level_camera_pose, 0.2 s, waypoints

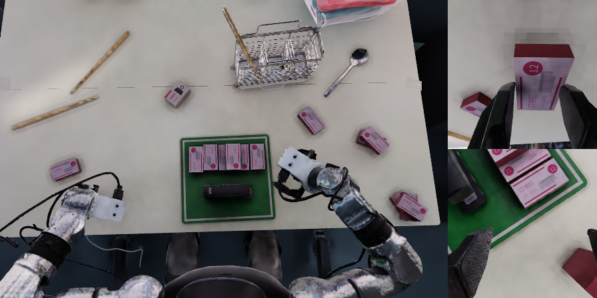R 154 785 117, -48 82 32, 52 -3 85, 79. L -323 820 38, -25 97 5, -22 0 -98, 36. Camera 863, 1 98 21, 100 -1 0
R538696279452582532552497585079 L419705259475597505478500402036

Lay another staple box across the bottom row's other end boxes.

R554692275464578550577494564080 L433702266477596513452501412024
